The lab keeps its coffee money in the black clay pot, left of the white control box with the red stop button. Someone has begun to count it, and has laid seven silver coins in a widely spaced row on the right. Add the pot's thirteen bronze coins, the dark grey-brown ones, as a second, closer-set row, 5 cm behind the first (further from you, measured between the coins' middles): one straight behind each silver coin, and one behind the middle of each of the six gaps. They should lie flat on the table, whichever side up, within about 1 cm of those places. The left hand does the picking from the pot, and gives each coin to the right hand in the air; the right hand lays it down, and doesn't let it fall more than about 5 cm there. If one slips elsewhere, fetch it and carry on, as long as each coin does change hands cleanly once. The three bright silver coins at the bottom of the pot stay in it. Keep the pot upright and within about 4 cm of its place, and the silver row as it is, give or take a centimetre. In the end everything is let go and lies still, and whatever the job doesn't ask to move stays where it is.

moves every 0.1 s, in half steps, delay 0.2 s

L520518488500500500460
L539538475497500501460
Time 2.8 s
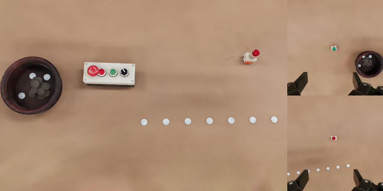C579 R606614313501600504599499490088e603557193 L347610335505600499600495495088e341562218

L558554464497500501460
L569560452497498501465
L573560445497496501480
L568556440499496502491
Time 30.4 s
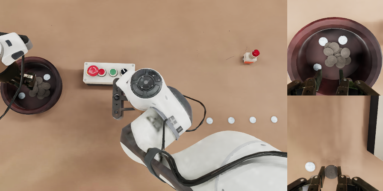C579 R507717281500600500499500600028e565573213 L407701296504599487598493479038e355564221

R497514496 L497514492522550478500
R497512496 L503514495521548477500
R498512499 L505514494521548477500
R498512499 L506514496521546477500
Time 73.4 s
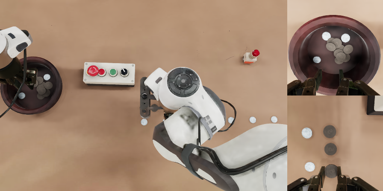C579 R527716281500600500499500600028e578568215 L409697295499597478600501501038e354566226

hold
hold
hold
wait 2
R500506500 L511508501506514496500
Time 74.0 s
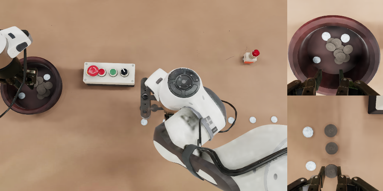C579 R528716281500600500499500600028e578568215 L409697295500598478600500501038e354566226

R500512500 L521516499511526496500
R500516500 L521524497516540495500
R499520502 L520528496518546496500
R498520504 L514530498520550496500
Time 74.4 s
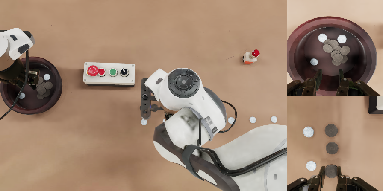C579 R528716280500600500499500600028e578568215 L412699296501598482600498493038e355566226

R497522505 L509530500519550498500
R495524506 L504530500521550499500
R494526508 L504530500521550499500
R494526508 L503536499516542499500
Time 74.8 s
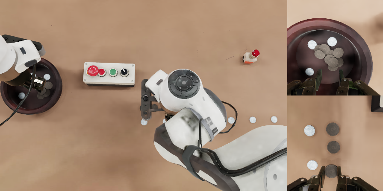C579 R528717279500600499499501600028e578568215 L415703295500600490596497474038e355566225

R493526510 L501536498512532499500
R492526512 L498536499506524501500
R492526512 L500534504506518501500
R492526512 L501528507504514502500
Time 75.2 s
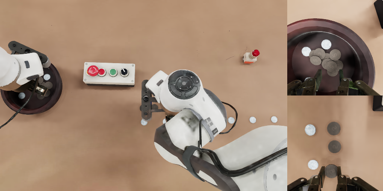C579 R529717279501600499499501600028e578568215 L415708294501600499590498456038e356566225

R492526512 L500528509502510501500
R493524510 L500528509501508503500
R494520508 L499526511501508503500
R496510509 L499524511501508503500
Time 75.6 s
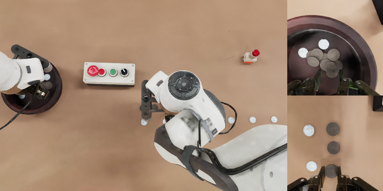C579 R528720279500600500499500600028e577569216 L415711294502600500588498453038e356567226

R495502511 L499522511501506503500
R495496511 L499518511501506503500
R495494511 L498518513501506503500
R496494509 L498516513501506503500
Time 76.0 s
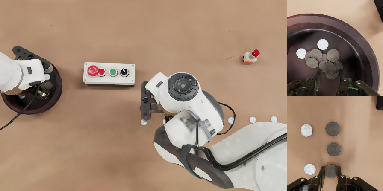C579 R528722279500600500499500600028e576570217 L415712294502600500588498453038e356568227

R496494507 L499516511501506503500
R497496505 L501518512501506503500
R498496504 L501518512503506504500
L501518512503506504500
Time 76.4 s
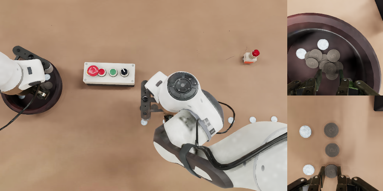C579 R528721280500600500499500600028e576570217 L415713294502600499588498453038e356568228

L499518511501506503500
L499518511
L499516511
L499514511
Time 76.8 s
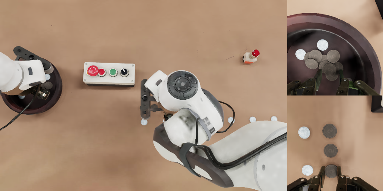C579 R527721281499600500499500600028e576570218 L415713294502600500588498452038e356568228

L501514512
L501512512
L502512510
L504508509
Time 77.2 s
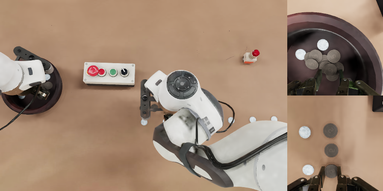C579 R528721280500600500499500600028e576570218 L415714294502600500588499452038e356568229

L504504509
L505500507
L502498505
hold
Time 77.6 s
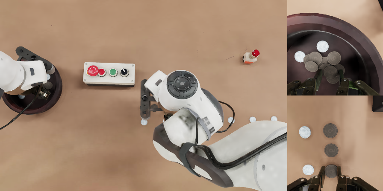C579 R528721280500600500499500600028e576570218 L415715295501600500587499450038e357569230

hold
L497498496
L497498496
L497498496
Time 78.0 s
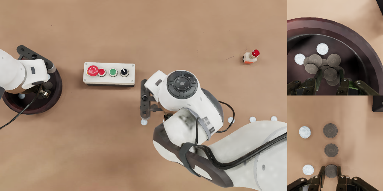C579 R528721280500600500499500600028e576570218 L416715296501600500587499450038e358570230

L497498496
L497498496
L497498496
L497498496
L497498496
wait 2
R500500500500500500514 L498498499500500500462
R500500500500500500511 L498498499500500500462
